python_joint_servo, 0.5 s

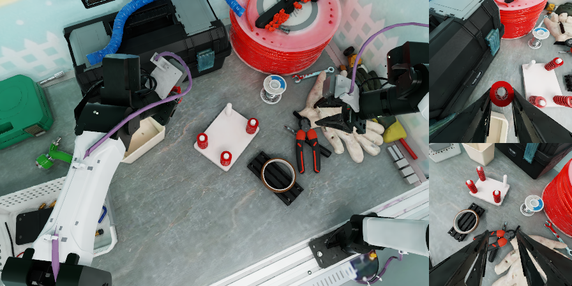R joints -28 85 67 -65 -43 -80, 294 -331 161, 40 56 -73, 81 -58 0, 45. L joints -29 126 115 -37 20 26, 478 -27 164, 38 -61 -70, -88 -47 -6, 30. Camera 142 11 753, 29 -13 -95, -39 -92 0
right.servo_j([-0.493, 1.476, 1.161, -1.132, -0.759, -1.398])
right.gripper.move(0.045)
left.servo_j([-0.511, 2.196, 2.000, -0.653, 0.346, 0.462])
left.gripper.move(0.030)

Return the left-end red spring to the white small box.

right.gripper.move(0.046)
left.servo_j([-0.342, 2.152, 1.993, -0.811, 0.421, 0.691])
left.gripper.move(0.017)
